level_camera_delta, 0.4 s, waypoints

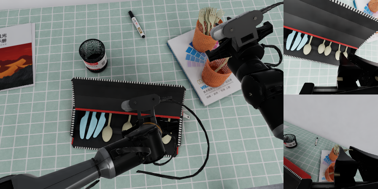R 194 469 375, -19 36 91, 89 -33 32, 22. L 19 665 183, 7 90 43, 98 -14 14, 18. Camera 785, -1 92 38, 100 1 0

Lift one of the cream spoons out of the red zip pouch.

R542505605457528525478 L519569498509516517501
